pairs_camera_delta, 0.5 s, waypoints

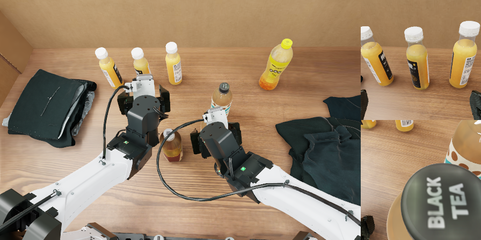R 91 27 672, -13 -42 90, 97 -24 3, 91. L -106 -87 657, -14 -72 68, 99 -10 10, 91. Camera 752, -6 -44 -89

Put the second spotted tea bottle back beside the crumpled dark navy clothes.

R: position x=-1 y=-6 z=+8 rotation rx=-0.8 ry=-0.2 rz=+0.1 grip=-14 | L: position x=+0 y=+0 z=+0 rotation rx=+0.0 ry=+0.0 rz=+0.1 grip=+1
